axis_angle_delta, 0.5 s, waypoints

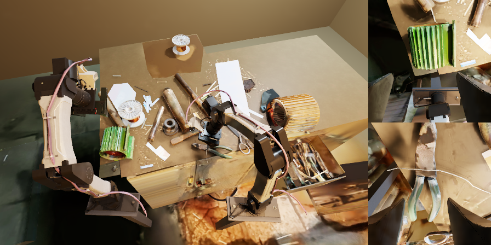R 284 -127 231, -4 27 -96, 99 -13 -8, 58. L 275 358 455, 45 0 -89, 1 -100 1, 87. Camera -149 -11 1064, 54 2 -84, 4 -100 0

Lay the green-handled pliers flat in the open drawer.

right position: -1.0 0.0 -5.7; rotation: -0.98 0.08 0.17 2.5; gripper: 5.8
left position: 0.0 0.0 0.0; rotation: -0.15 -0.97 0.19 0.1
